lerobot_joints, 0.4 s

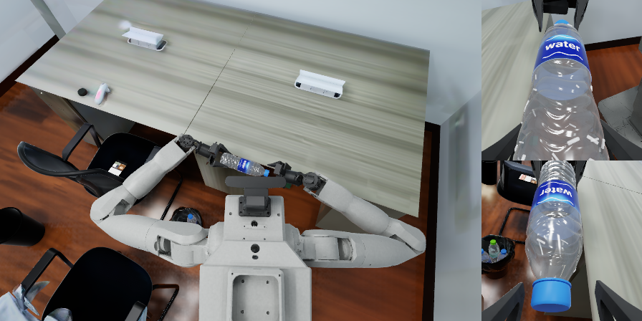R joints -8 -69 20 148 -48 -32 16, 355 -66 98, 39 83 -40, 92 -31 26, 60. L joints 41 68 -47 -118 50 3 66, 412 117 92, -24 -91 -35, -93 32 -18, 59. Camera -151 24 1142, 47 3 -88, 3 -100 -2
{"right_j1.pos": -8.0, "right_j2.pos": -69.4, "right_j3.pos": 19.6, "right_j4.pos": 147.9, "right_j5.pos": -47.7, "right_j6.pos": -32.4, "right_j7.pos": 15.6, "right_grip.pos": 67, "left_j1.pos": 41.2, "left_j2.pos": 68.3, "left_j3.pos": -46.7, "left_j4.pos": -118.3, "left_j5.pos": 50.4, "left_j6.pos": 3.3, "left_j7.pos": 66.1, "left_grip.pos": 66}

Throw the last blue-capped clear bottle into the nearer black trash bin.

{"right_j1.pos": 0.3, "right_j2.pos": -78.6, "right_j3.pos": 10.6, "right_j4.pos": 145.6, "right_j5.pos": -53.9, "right_j6.pos": -25.3, "right_j7.pos": 15.0, "right_grip.pos": 67, "left_j1.pos": 41.3, "left_j2.pos": 70.7, "left_j3.pos": -48.2, "left_j4.pos": -117.8, "left_j5.pos": 40.5, "left_j6.pos": -3.4, "left_j7.pos": 71.4, "left_grip.pos": 21}
